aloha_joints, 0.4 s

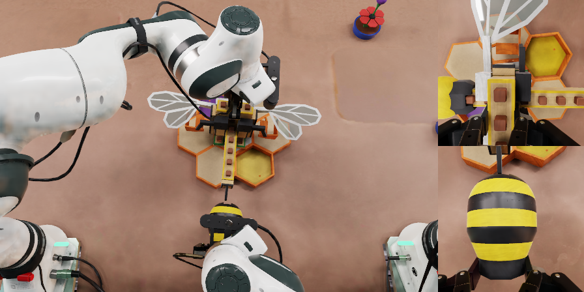R joints -11 -54 103 -124 49 128 70, -10 21 113, 26 1 -97, -9 -100 -3, 57. L joints -76 20 19 -105 -6 125 40, 338 -14 196, 0 -1 -100, -100 9 0, 32. Camera -89 19 1042, 36 1 -93, 0 -100 -2
[-1.326, 0.353, 0.326, -1.827, -0.100, 2.179, 0.705, 0.37, -0.192, -0.949, 1.795, -2.165, 0.860, 2.229, 1.228, 0.65]

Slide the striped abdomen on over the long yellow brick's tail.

[-1.314, 0.319, 0.329, -1.887, -0.132, 2.234, 0.752, 0.00, -0.232, -0.956, 1.802, -2.139, 0.851, 2.226, 1.219, 0.19]
